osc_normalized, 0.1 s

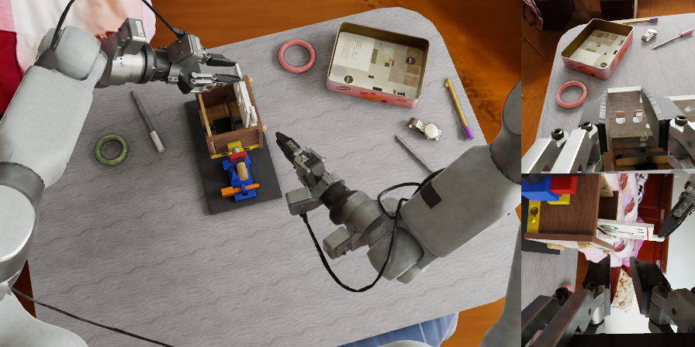R 501 -82 224, 90 37 -25, 23 9 97, 20. L 636 -30 264, 0 -83 -56, -100 1 0, 27. Camera 106 63 1254, 31 -9 -95, -26 -97 0

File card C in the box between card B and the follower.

[0.000, 0.000, 0.000, 0.000, 0.000, 0.000, 0.62, 0.001, 0.002, -0.008, 0.000, 0.000, 0.000, 1.00]
